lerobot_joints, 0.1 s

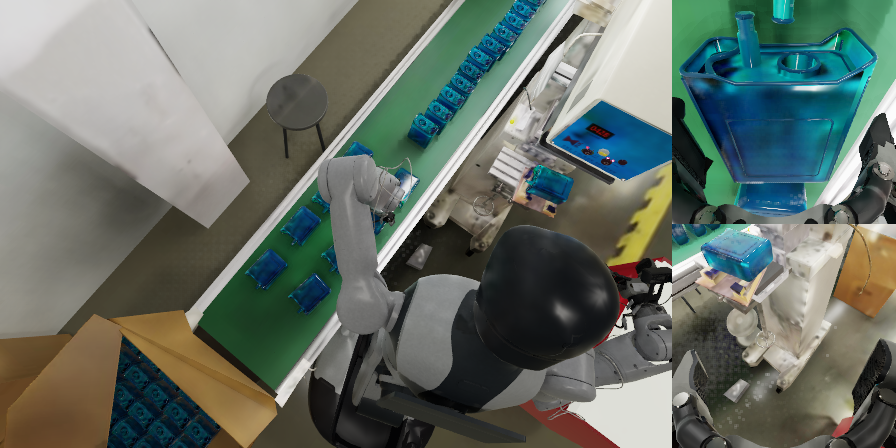R joints -95 -69 149 -118 -15 -47 73, 360 -452 239, 89 36 -28, 38 -93 1, 121. L joints 138 65 -102 -113 -57 13 -19, 331 263 26, 1 0 -100, -24 -97 0, 120. Camera -46 295 1290, 23 8 -97, 31 -95 0
{"right_j1.pos": -94.7, "right_j2.pos": -68.5, "right_j3.pos": 148.7, "right_j4.pos": -117.7, "right_j5.pos": -14.5, "right_j6.pos": -47.3, "right_j7.pos": 73.1, "right_grip.pos": 100, "left_j1.pos": 137.6, "left_j2.pos": 65.0, "left_j3.pos": -102.2, "left_j4.pos": -112.7, "left_j5.pos": -56.5, "left_j6.pos": 13.3, "left_j7.pos": -19.3, "left_grip.pos": 100}

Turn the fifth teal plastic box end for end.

{"right_j1.pos": -94.7, "right_j2.pos": -68.5, "right_j3.pos": 148.7, "right_j4.pos": -117.7, "right_j5.pos": -14.5, "right_j6.pos": -47.3, "right_j7.pos": 73.1, "right_grip.pos": 100, "left_j1.pos": 139.1, "left_j2.pos": 65.1, "left_j3.pos": -102.4, "left_j4.pos": -111.6, "left_j5.pos": -56.4, "left_j6.pos": 13.0, "left_j7.pos": -19.1, "left_grip.pos": 66}
